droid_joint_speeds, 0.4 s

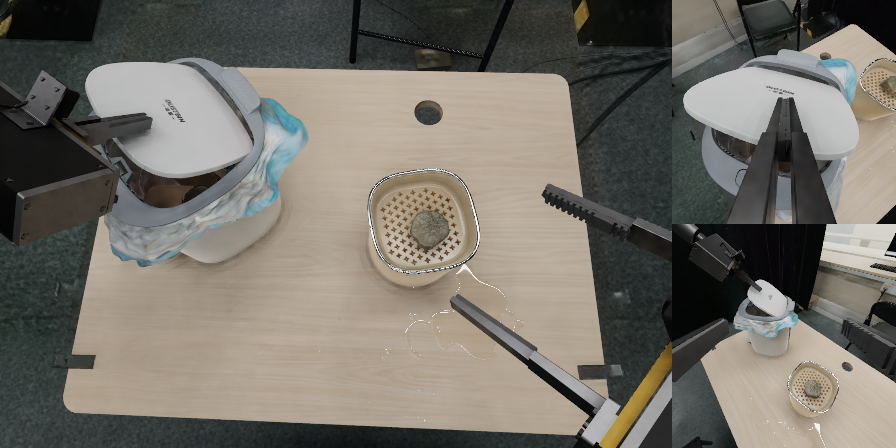R joints 150 -95 -92 -95 40 93 -18, 517 -46 443, 60 71 -37, 76 -65 0, 92. L joints -140 -89 101 -85 -25 91 14, 671 277 324, 58 -39 -71, -56 -83 -1, 0. Camera 439 61 737, 31 3 -95, 4 -100 -2

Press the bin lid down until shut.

[0.00, 0.00, 0.00, 0.00, 0.00, 0.00, 0.00, 0.00, 0.15, 0.05, -0.05, -0.16, -0.02, 0.02, 0.04, 1.00]
